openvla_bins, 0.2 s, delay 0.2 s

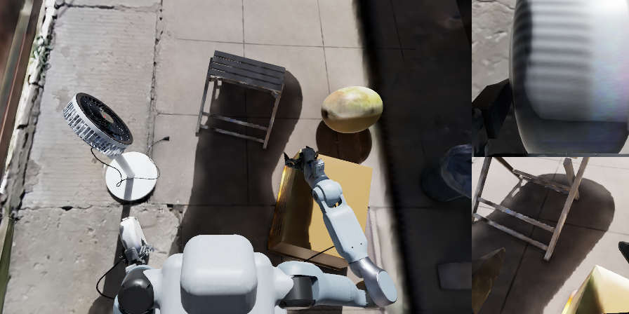R 254 -33 1479, -26 -55 79, 96 -26 13, 101. L -458 382 1533, -35 -49 80, 91 -38 17, 78. Camera 1749, 5 -34 -94

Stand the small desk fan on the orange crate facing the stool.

128 128 128 128 128 128 255 134 123 121 126 136 148 91
